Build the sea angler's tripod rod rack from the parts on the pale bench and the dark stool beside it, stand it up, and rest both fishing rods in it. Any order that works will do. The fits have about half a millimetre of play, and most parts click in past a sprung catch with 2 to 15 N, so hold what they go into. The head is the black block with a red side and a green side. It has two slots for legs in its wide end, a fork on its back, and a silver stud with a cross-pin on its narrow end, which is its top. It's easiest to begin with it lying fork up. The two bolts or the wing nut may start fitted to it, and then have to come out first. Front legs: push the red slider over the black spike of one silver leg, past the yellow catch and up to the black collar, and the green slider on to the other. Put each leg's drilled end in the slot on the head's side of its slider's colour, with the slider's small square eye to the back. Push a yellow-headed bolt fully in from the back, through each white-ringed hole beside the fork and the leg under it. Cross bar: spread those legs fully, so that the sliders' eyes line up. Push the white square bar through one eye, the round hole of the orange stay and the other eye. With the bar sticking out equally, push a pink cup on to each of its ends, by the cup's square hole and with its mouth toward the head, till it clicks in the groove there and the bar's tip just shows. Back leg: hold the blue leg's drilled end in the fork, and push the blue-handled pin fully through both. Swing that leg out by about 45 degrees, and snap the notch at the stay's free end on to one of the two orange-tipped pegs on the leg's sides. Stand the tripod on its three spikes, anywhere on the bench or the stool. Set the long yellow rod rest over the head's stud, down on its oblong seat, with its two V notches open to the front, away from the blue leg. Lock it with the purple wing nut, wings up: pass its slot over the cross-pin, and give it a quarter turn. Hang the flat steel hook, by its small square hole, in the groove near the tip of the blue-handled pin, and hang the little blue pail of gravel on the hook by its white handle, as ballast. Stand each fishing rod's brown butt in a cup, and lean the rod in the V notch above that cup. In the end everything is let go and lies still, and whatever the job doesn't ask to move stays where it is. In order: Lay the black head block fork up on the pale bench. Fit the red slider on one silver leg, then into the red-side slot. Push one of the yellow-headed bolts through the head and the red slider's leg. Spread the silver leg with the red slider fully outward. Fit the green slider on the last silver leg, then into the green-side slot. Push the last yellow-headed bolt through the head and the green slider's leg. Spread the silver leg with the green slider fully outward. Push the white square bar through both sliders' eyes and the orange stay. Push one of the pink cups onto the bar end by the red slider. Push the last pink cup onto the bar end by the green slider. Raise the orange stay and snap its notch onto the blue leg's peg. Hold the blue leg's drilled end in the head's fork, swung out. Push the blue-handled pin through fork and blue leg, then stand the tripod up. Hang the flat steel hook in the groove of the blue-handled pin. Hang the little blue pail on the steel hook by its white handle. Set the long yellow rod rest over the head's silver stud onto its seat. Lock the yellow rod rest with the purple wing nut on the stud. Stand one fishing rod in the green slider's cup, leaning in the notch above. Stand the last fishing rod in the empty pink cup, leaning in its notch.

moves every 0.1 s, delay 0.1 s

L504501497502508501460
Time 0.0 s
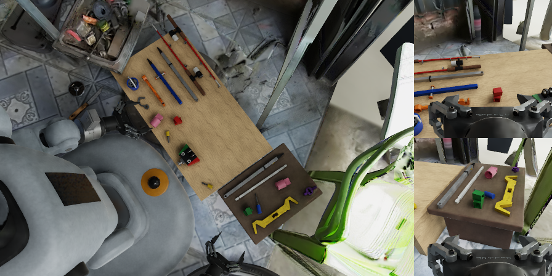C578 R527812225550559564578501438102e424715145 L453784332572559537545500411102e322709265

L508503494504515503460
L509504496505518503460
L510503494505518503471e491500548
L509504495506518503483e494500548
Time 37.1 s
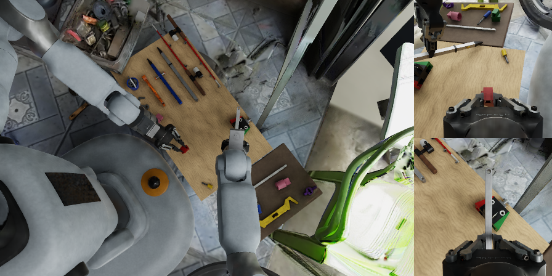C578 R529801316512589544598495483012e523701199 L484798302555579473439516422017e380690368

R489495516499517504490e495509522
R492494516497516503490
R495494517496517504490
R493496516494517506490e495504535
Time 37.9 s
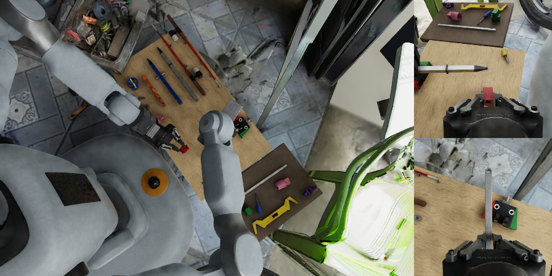C578 R522799326515596522580502440012e518706220 L484798302555579473439516422017e380690368

R500496510499512504490e504486520
R504496508500513502490
R503498505500509501490
R499498506501510502490e501495508
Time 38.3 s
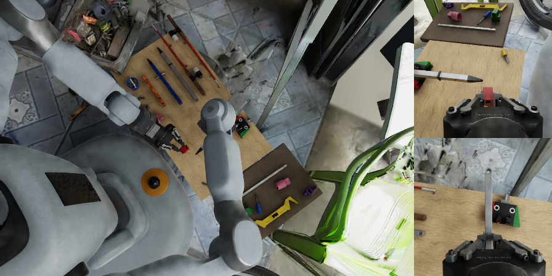C578 R521797329513597519569504428012e518704227 L484798302555579473439516422017e380690368

R497499506502515503490e501495508
R501497505501511501490
R501498503500504501490
R502499502
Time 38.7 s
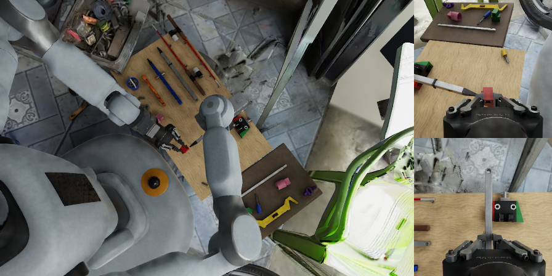C578 R520797330513597518558507419012e518703229 L484798302555579473439516422017e380690368

R502499501
R501498501
R501498501
R501498502
R500498502
R500498501
R501499501
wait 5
L502501500500500499490
L504503500500501498490
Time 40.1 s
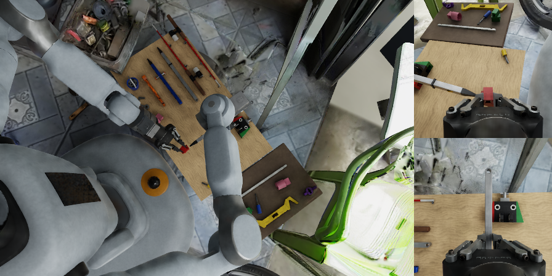C578 R521797331513597518558508419012e518703229 L484798302556578473439516422017e380690368

L503503500
L499503498
L498502497
L498502498
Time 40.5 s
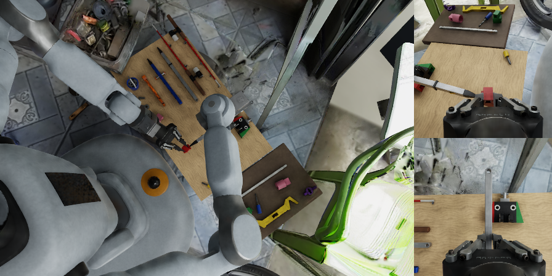C578 R521797331513597518558508419012e518703229 L485798303557578473439517423017e380690368

L502502500
L505501502
L508499505
L510498506
L508499504
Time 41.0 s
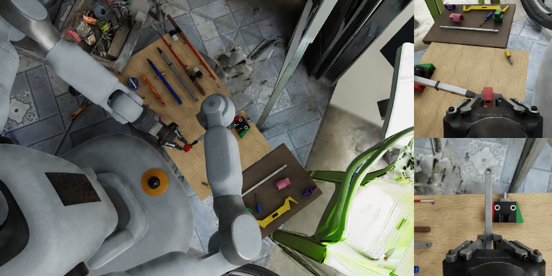C578 R521797331513597518558508419012e518703229 L487798304556578472439517423017e381690368

L507499504
L507499505
L510499506
L510499505
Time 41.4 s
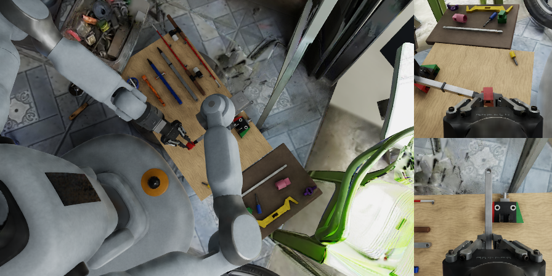C578 R521797331513597518558508419012e518703229 L490798306556578472439517423017e382690368

L507499504
L507499504
L509499505
L510498506
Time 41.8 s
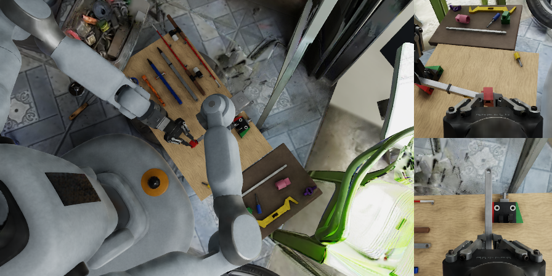C578 R521797331513597518558508419012e518703229 L493797308556578472439517423017e384690368

L510498506500499499490e501504499
R498500500 L510498507e500504498
R496501500 L511498508
R495502499 L513497510
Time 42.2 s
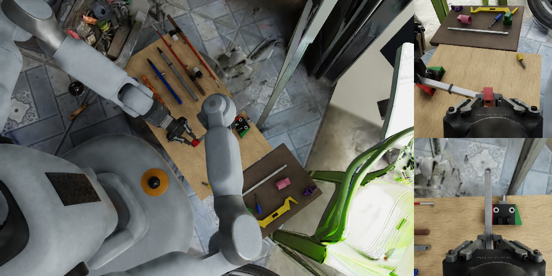C578 R522796331514597519558507419012e518702229 L494798308556578471439515423017e385691368

R495502499 L515496512
R494502499 L517494513
R493503499 L517494513502498497490
R494503498 L515495510
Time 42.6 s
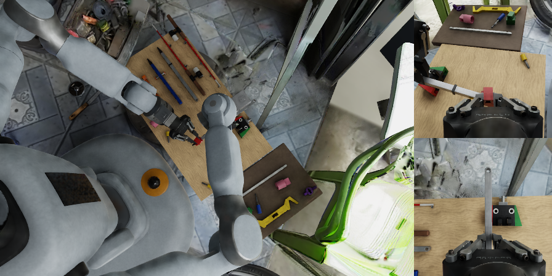C578 R523796331514597519557507418012e518702229 L496798310555578471438515423017e386691368

R493503498 L517494513
R491503499 L518493515
R490503499 L520493518502499498490
R489504499 L519493518502498497490
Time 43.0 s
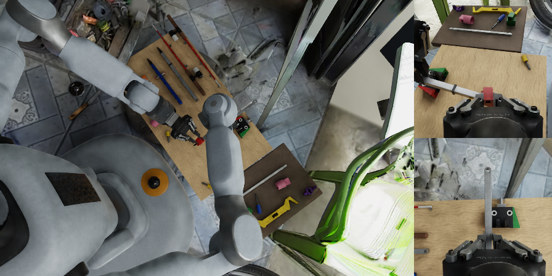C578 R524796331515597519557507418012e518702229 L498798310554578469437513423017e387691368

R487504499 L500500500500500500490
R485504499 L500500500
R486504499 L502499502
R488503500 L505499503
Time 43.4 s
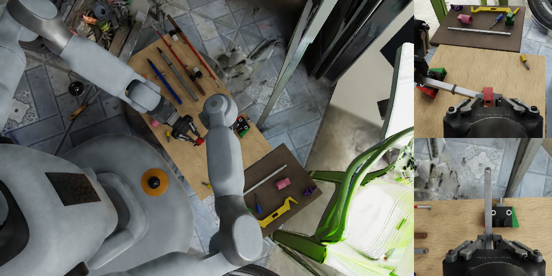C578 R524796331515597518557507418012e518702229 L497798310554579469437513423017e387691368

R488503500 L505499503
R488503501 L503499503
R488503501 L502498503501499498490
R488503501 L500498502501498497490
R489503500 L500498501501498497490
R490503500 L499498501
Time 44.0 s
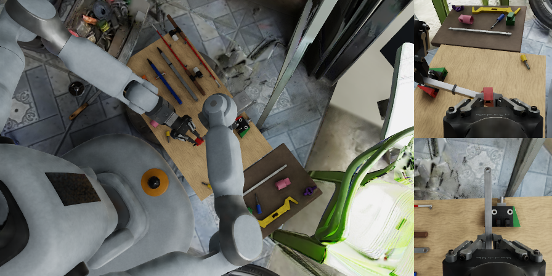C578 R523796331514597518557507418012e518702229 L497798310556578471439515423017e386691368

R493502500 L498498499501499499490
R496501500 L497499497501499498490
R498502499 L496499496
R498502499 L495499495500499499490
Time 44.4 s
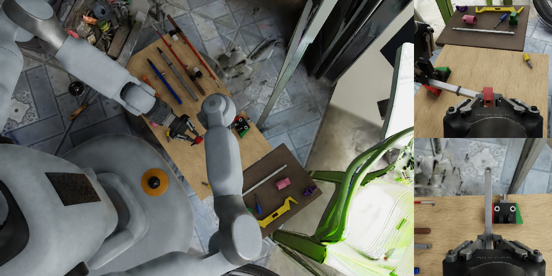C578 R521797331513597519558508419012e518703229 L496797311558577473440518422017e385691368

R499502499 L496499495
R499502499 L497500495
R499502499 L498500496
R499502499 L499500496
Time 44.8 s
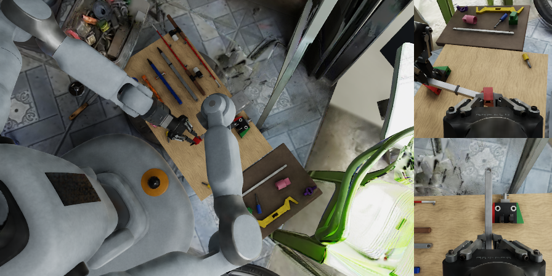C578 R521797331512597519558508419012e518703229 L495797310558577474441518422017e384691368

R500502498 L499500496
R500502498 L503499499
L506499501
L509498504
L510497505
L511497505
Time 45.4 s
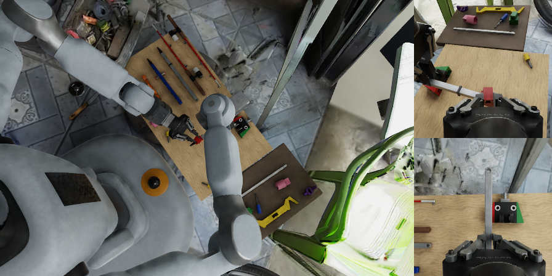C578 R521797331513597519558508419012e518703229 L497797311558577473440518422017e385691368

L512496506
L512496507
L512496507
L512496507
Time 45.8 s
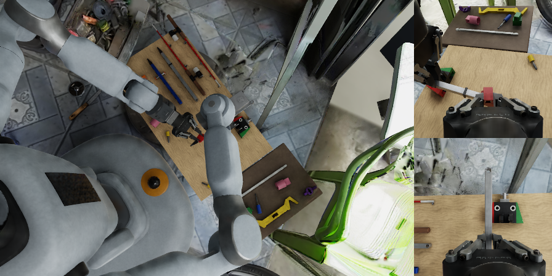C578 R521797331513597518558508419012e518703229 L500797313558577473440517422017e386691368

L512497507
L512497507e502504498
L511496507e501504498
L510497506
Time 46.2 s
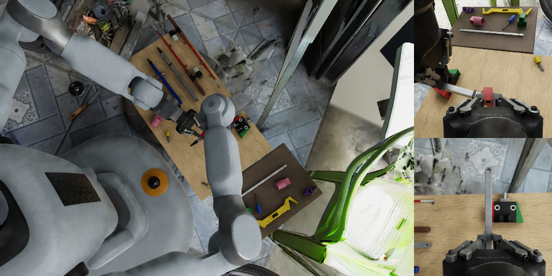C578 R521797331513597518558508419012e518703229 L503796315558577473440517422017e388691368

L510497505
L509497505
L509497505
L511497507
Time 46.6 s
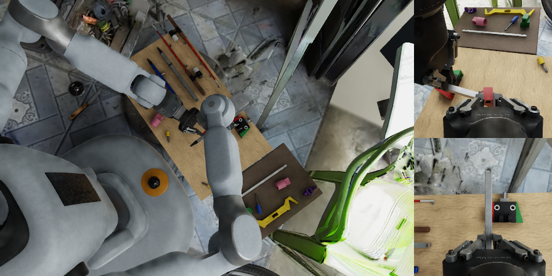C578 R521797330513597518558507419012e518703229 L505796316557577473440517422017e389692368

L510496507
R498499501 L508496507501499498490
R497499502 L508496507502499498490
R497499502 L507496507502499498490
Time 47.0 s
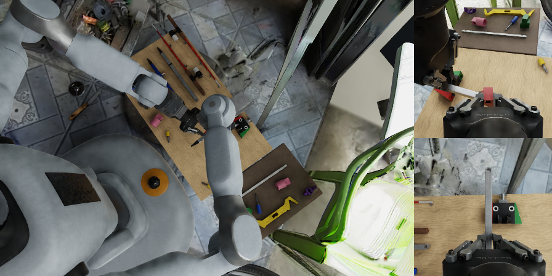C578 R522797330514597518558507419012e518703229 L505796316557577472439517422017e389692368

R497500501 L507496507
R496500501 L507496507
R496500501 L507497507
R496500501 L507497507
R496500501 L507496507
R496500501 L506497506501499498514
R496500501 L505497505501499498512
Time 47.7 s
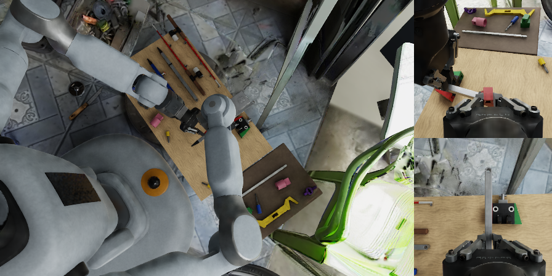C578 R522797330514597518558507419012e518703229 L506796316557577472439517422018e389692368

R496500501 L504497505501499499509
R497500501 L502498503
R498500501e504492502 L493487506
Re505491503 L485476510
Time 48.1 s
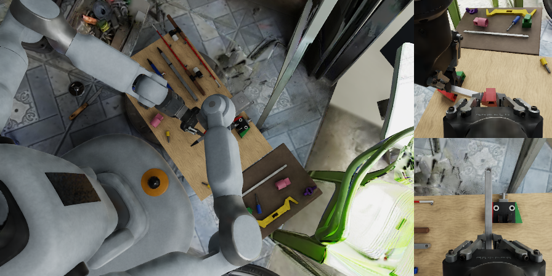C578 R520797331512598519558509419012e518702229 L504794317557577473440518422027e387690368

R504498500 L480482512499504499512
R505499499 L478494509498509500512
R496489492499501500490 L475509508497512502509
R487480485497502501490 L477515507497513502500
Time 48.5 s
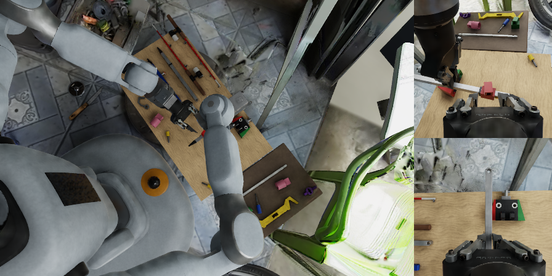C578 R518797329511598517558507419012e519700229 L496790320554576464431515429038e381685370

R485476485497502501490 L481516510498511502500
R483488485497502502490e507491496 L479517509498511502500
R480500481496502502490e505494497 L477518508497513502500e501505498
R486504481495502501490 L481516507497511502500
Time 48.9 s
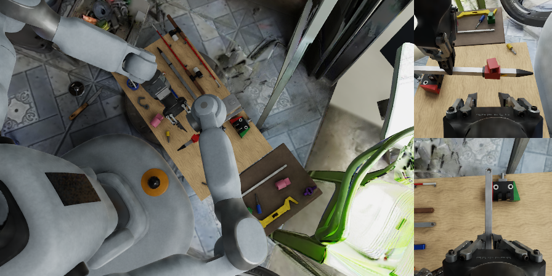C578 R509792321508599511555505417012e520700227 L486796322544575451418511444039e382684370

R489514486496502501490 L483515507497510502500
R491526489497502501490 L480516505497512502500
R490529489497501501490 L480517507498511502500
R493529490497502501490e495504506 L480516507498511502500
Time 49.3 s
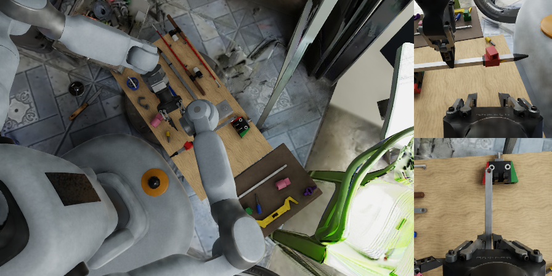C578 R503800316505600506554502416012e519702228 L479801324533574441410507458039e384687370

R496527493497502501490e495503508 L481515505498511502500
R500524494497501500490 L483515505498509502500
R501517497 L487512504498506502500
R502513498 L488511503499506502500
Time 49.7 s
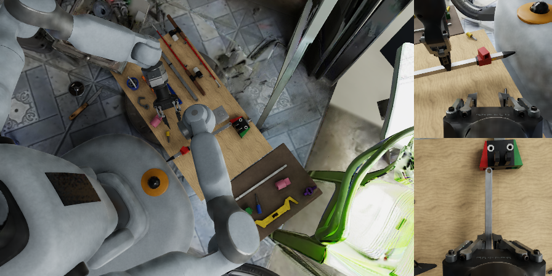C578 R500810314503600503553501415012e517704229 L472805326523572435405504470039e388689369

R505509499 L489509502499506502500
R505507500 L490509501499505501500
R505505500 L491508502499504501500
R505505501 L491507501499504501500
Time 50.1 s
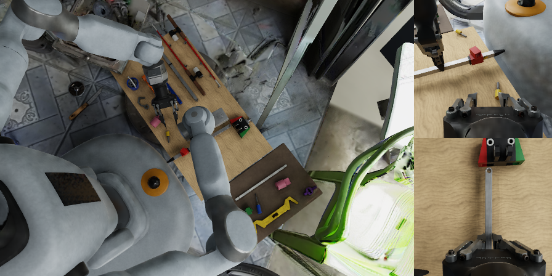C578 R500813314503600503553501415012e516705230 L469808326517572432402502478039e391690368

R506505501 L493506500499504501500
R505505500 L492506500499504501500e502510496
R505504500 L493506500499504501500e501511495
R505503500 L497504500
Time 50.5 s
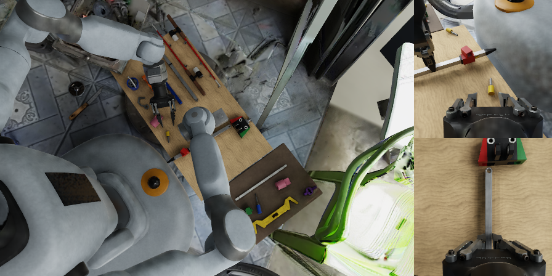C578 R500814314503600503553501415012e515706230 L465810327512571431401501484039e392692368

R505501501 L500502499
R504500501 L499502499
R504500500 L498502498
R505500500 L499502498
R505500500 L499501498
R505500500 L499501498
R505500500
R505500500
R504500500
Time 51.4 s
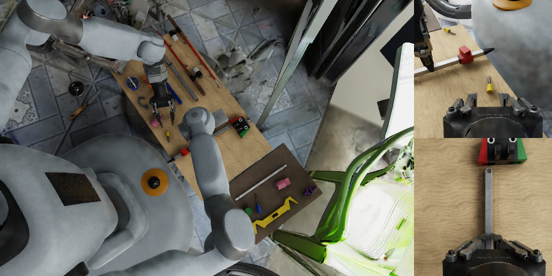C578 R500815314504600503553501415012e515706230 L465810327512571430401501484039e392694367

R503500500
R502499500
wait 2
L501505495499500500486
L501509491499500500485
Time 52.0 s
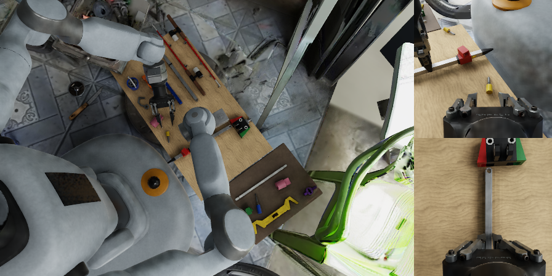C578 R501815314504600503552500415012e515706230 L466811326512571430401501485036e393694367

L500509490500500500489
L499506494
L500505495
L500505495
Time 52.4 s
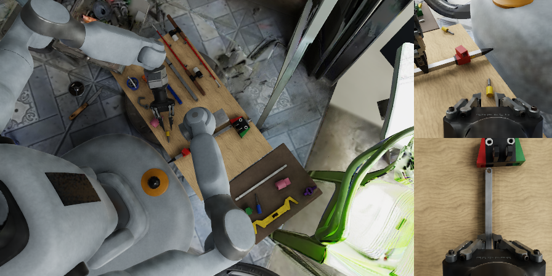C578 R501815314504600503552500415012e515706230 L466813323512570430401501485025e394696366

L500506495
L500506496e499508496
L500506495e498509495
L501504497
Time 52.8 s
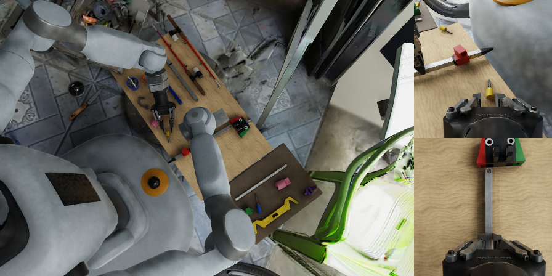C578 R501815314504600503552500415012e515706230 L466816321512570430401501485025e394698365

L500502499
hold
hold
hold
L500500501500500501475
